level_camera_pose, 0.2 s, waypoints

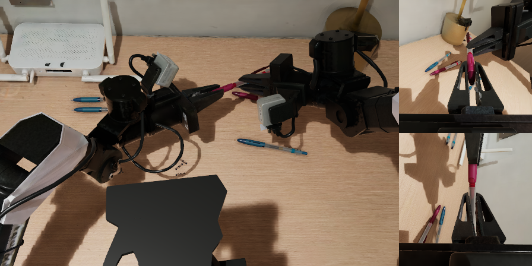R 101 690 442, -80 45 39, -20 -81 55, 8. L 46 687 422, 88 8 47, 46 -40 -80, 10. Camera 851, 2 90 44, 100 -3 0
R525673361420545539480419555008 L512672355588508547546460420010

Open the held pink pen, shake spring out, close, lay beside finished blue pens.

R525672360419545538480419555000 L513672356588509547546460421000
